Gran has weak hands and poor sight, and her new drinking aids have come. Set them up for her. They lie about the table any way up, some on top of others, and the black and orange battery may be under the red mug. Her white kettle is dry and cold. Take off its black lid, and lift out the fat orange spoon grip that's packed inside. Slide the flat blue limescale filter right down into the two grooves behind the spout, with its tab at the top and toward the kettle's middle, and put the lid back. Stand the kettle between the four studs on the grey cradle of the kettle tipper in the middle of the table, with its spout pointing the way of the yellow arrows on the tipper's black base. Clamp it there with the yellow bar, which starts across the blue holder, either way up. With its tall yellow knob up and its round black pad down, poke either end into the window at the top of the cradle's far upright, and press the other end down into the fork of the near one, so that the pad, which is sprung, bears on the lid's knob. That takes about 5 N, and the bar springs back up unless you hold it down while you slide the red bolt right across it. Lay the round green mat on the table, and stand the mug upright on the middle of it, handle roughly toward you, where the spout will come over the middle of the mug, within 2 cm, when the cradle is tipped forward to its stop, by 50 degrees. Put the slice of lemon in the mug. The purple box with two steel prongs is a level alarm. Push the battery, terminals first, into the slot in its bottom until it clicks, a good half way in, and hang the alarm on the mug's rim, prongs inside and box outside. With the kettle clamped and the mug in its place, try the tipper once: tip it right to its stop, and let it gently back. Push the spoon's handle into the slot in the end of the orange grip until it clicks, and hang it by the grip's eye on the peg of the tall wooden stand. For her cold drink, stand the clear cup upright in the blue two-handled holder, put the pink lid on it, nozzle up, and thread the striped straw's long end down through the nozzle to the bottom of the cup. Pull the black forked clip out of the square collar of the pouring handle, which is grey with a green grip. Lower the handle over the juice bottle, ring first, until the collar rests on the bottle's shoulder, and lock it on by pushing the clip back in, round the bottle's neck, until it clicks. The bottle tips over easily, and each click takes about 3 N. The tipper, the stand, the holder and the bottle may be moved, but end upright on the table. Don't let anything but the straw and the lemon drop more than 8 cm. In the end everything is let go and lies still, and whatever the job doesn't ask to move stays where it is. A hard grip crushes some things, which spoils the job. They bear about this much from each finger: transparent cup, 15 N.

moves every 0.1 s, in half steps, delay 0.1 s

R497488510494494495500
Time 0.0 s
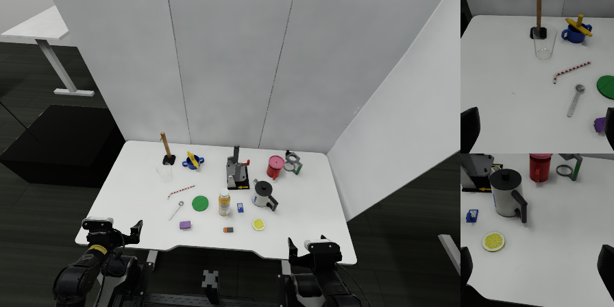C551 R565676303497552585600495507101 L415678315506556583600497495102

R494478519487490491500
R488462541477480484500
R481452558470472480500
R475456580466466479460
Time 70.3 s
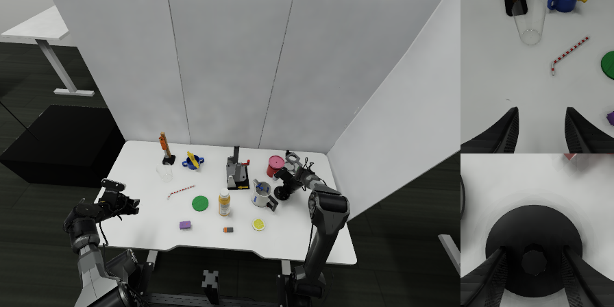C551 R570732376483597520576499565042 L412685338519577561596498472037

R500498500500500500464
R500500500500502500480
R502498500500500500488
R500500500500502500488
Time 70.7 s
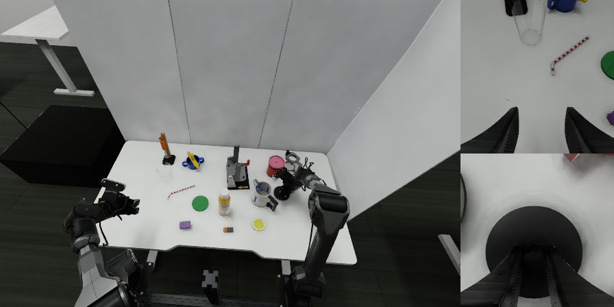C551 R570732376483597520575499566019 L412685338519577561596498472037

R502498500500500500488
R500498500
R500498500
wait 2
R500476500
R498452502
R487410509506502503490
R473376518512502505490
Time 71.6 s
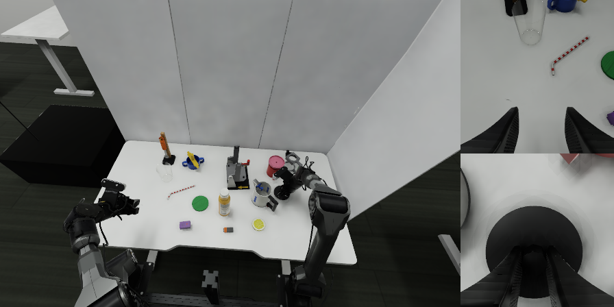C551 R570729376483596520576500565019 L412685338519577561596498472037

R453358518516500505490
R437354510516496505490
R412374486508486503490
R399392467500478502490
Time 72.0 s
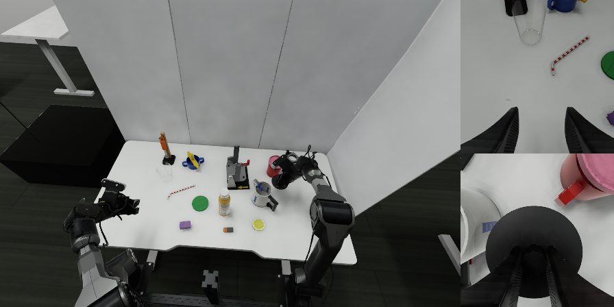C551 R562708379480594528576496565019 L412685338519577561596498472037

R397438447490470495490
R406476436483466489490
R440516451487476489490
R471538470493486493490
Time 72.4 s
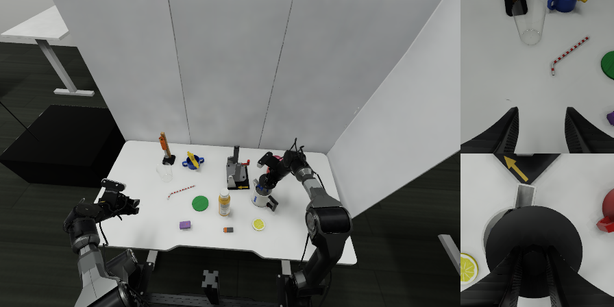C551 R544699371478596519564499577019 L412685338519577561596498472037

R493530487498494496490
R502516498
R502504504
R502502504
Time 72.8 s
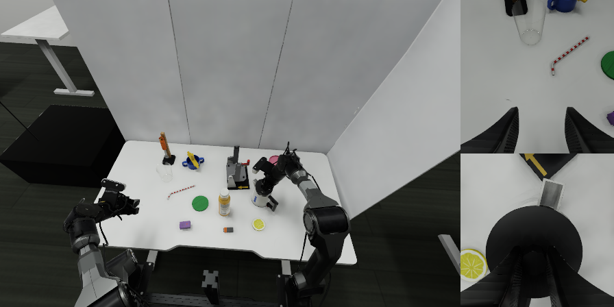C551 R542703368479596516561501579019 L412685338519577561596498472037

R502502504
R504502504
hold
hold
